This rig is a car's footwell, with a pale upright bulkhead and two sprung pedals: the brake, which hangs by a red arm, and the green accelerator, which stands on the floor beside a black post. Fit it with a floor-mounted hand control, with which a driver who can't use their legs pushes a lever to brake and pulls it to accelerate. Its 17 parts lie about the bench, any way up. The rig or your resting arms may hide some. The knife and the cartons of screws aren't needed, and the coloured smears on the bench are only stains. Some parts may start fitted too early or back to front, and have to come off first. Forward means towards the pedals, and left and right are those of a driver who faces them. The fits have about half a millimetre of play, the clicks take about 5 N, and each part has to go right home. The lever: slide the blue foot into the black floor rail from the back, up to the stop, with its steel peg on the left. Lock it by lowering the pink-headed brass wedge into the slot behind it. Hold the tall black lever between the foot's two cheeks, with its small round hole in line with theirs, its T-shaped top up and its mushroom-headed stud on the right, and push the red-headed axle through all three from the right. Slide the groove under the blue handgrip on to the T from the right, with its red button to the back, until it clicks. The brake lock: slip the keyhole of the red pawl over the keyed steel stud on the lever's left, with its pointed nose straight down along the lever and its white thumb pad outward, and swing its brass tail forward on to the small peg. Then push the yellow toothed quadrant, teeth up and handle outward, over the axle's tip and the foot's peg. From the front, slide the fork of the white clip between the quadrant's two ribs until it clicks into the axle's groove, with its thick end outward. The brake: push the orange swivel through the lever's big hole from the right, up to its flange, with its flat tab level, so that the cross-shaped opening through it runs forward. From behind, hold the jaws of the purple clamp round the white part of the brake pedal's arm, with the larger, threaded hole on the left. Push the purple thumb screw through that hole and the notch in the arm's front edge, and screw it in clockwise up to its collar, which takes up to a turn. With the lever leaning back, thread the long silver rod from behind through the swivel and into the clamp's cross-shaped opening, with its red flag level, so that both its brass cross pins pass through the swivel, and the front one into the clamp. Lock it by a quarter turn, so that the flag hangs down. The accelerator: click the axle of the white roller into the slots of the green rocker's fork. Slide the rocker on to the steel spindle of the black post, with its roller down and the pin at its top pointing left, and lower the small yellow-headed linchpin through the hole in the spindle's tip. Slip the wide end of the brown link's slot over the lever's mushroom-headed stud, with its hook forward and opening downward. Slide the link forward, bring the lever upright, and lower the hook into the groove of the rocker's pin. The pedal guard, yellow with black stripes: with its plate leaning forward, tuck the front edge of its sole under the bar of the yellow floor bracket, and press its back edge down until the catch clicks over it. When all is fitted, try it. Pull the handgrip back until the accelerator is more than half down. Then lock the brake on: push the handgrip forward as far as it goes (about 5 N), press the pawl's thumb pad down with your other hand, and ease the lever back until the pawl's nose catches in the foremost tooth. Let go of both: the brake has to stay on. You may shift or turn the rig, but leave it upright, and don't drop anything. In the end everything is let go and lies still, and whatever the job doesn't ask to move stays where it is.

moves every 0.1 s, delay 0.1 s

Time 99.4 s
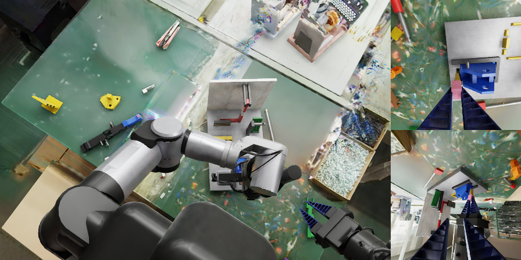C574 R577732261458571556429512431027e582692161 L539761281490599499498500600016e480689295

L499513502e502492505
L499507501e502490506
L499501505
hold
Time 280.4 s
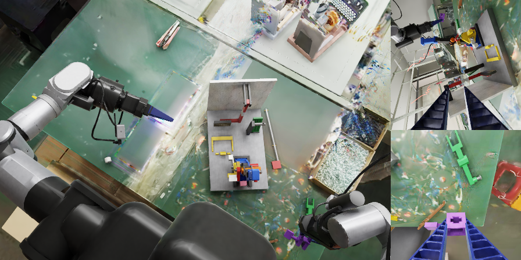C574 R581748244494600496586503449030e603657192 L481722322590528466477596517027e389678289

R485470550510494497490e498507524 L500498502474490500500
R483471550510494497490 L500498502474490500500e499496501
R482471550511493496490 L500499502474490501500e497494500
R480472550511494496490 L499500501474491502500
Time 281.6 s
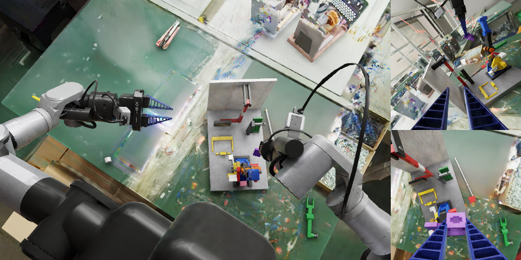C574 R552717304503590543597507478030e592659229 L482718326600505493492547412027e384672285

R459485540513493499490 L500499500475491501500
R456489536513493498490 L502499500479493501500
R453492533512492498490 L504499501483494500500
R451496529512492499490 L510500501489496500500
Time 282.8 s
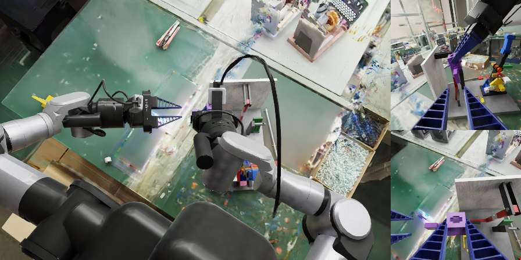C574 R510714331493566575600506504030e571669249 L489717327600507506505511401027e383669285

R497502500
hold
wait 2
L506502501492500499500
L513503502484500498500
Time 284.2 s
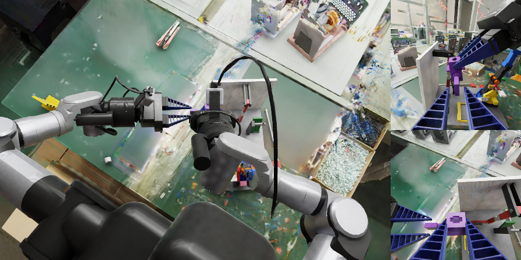C574 R509715331492566575600506505030e570670249 L497719328600505505506487401027e387673289

L504499500
L505500500
L505500499
L502500499500500500472
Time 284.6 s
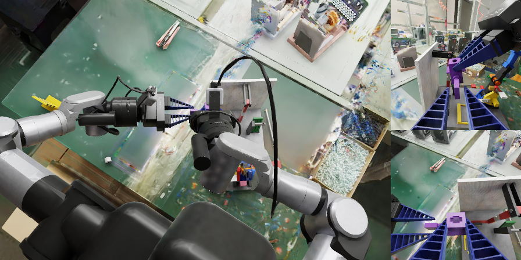C574 R509715331492566575600506505030e570670249 L499719328600505505506487401027e388674290

L501499499500500500472
L500499500500500500486
L500499500500500500493
L500499500500500500493
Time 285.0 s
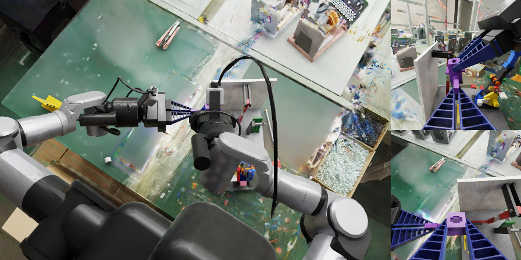C574 R509715332493566575600506504030e570670249 L499719328600506505506487401008e388674289

L500499500500500500493
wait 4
L500500500507501500493
L500500500515501501493
L500500500517501501493
L501500500517501501493
L501500500513500501493
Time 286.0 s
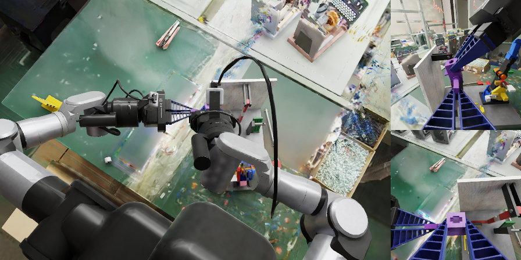C574 R509715332493566575600506504030e570670249 L499719328600506505504511401008e387675288

L500500500509500501493
L500500500505500500493
hold
R500500500500500500521
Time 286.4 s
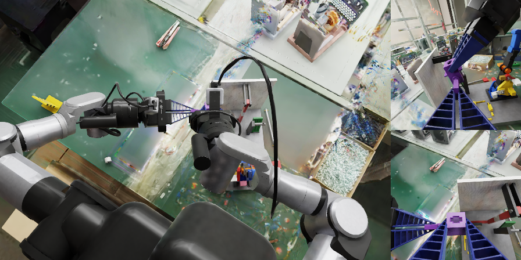C574 R509715332493566575600506504030e570670249 L499719328600506506504519402008e387676287

R500500500500500500521
R500500500500500500517
hold
hold
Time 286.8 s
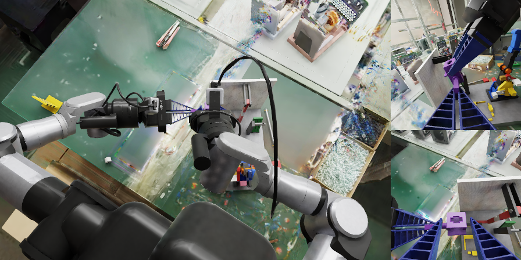C574 R509715332493566575600506504049e570670249 L499719328600505506504519402008e387676287

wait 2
R501499498
R501497496
R502494490 L500500500517501502493
R503492485 L500500500534502503493
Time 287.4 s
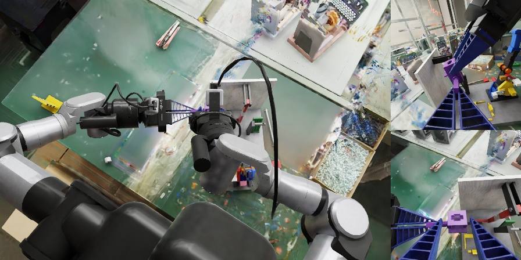C574 R509714329492566575600506504049e571670249 L499719328600506505503530405008e387678286

R502494484 L500499500538502502493
R502496485 L500499500538502502493
R502500488 L500499501538502503493
R502502491 L500499501538502503493
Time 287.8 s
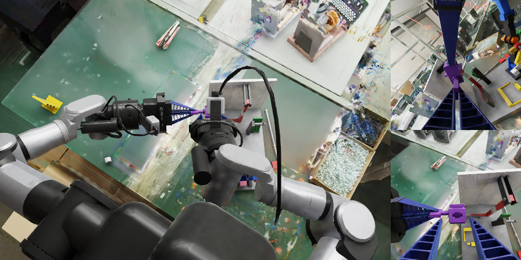C574 R509712323492566575600507505049e573669247 L499719328600506505498578438008e387683281

R502505493 L500499500538502502493
R502507494 L499499501538502502493
R502508495 L499499502539501502493
R502509496 L499499502539501502493
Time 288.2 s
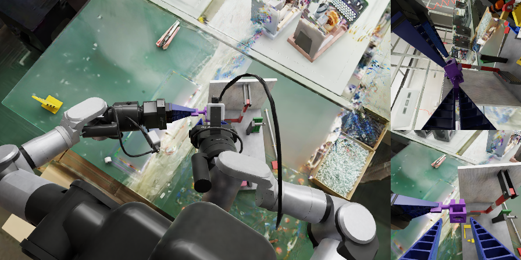C574 R509714321492566575600507505049e574671246 L499719328600506505495600493008e388690276

R502509498 L499499501538502503493e505511492
R501509499500499499500 L499499501538502503493e506511493
R501509500 L500499501538502502493
R501510501 L500499501538502502493
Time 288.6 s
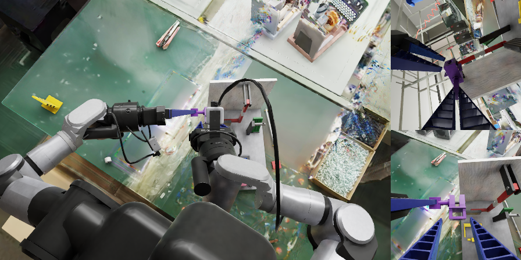C574 R509718320491566575600506506049e574673245 L499720327600506505493586550008e391696272

R502506502 L500498502521500501493
R501502501 L500498502504499500493e504506496
hold
hold
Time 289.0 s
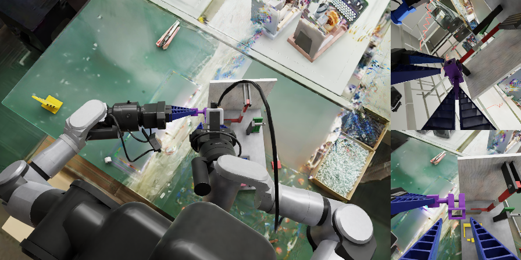C574 R509719320492566575600506506049e574673245 L499719328600506506492575566008e393699270

hold
hold
R501503504501500500500
R501506506502500501500
R501507505
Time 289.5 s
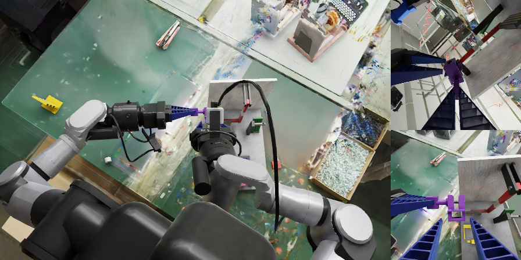C574 R509720322491565576600506506049e574674245 L499719328600506506492575566008e393699270

R501506504501501500500
R500505505
R499506504
R500504505
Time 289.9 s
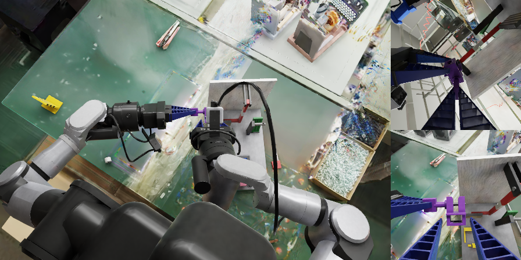C574 R509722324492564576600506505049e573676245 L499719328600506506492575566008e393699270

R500504504
R500503502501500500460
R500502501501500500460
R500501499500499500464
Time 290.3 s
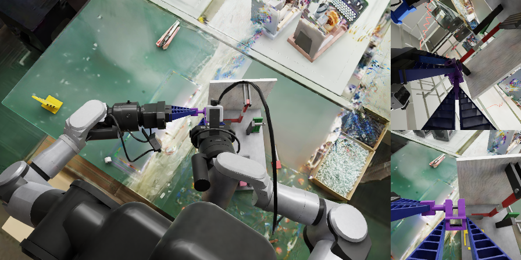C574 R509723325492563577600506505030e573676245 L499719328600506506492575565008e393699270

R501500499500500500471
R501500499500500500471
R501501499499500500471
hold
hold
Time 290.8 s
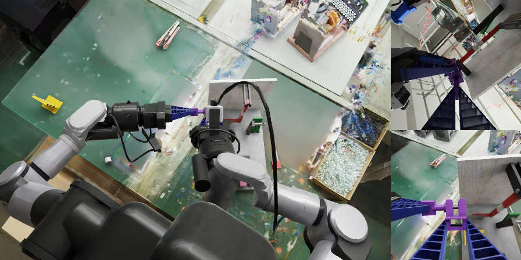C574 R509723325491563577600506506030e573676245 L499719328600506506492575565008e393699270

hold
hold
R500501500501500500490 L500500501492500499493
L500500500484499499493
R500501500503500500490 L499500500474498498493
